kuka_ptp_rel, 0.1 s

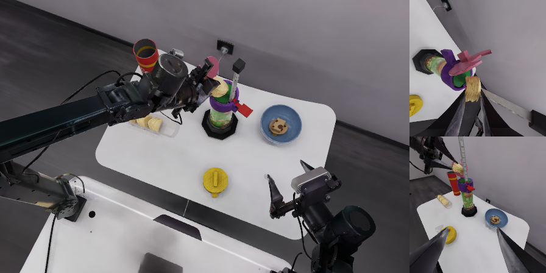R joints -5 40 22 -9 -45 -22, 257 -211 242, 69 64 -34, 68 -73 0, 87. L joints -37 89 74 -19 -3 -89, 382 22 294, 65 -48 -59, 48 -35 81, 26. Camera 75 -68 912, 28 10 -95, 34 -94 0

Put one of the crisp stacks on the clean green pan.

R: GRIP(87.8)
L: PTP_REL {A1 0.10, A2 1.07, A3 0.03, A4 1.01, A5 0.05, A6 0.07}
L: GRIP(23.9)
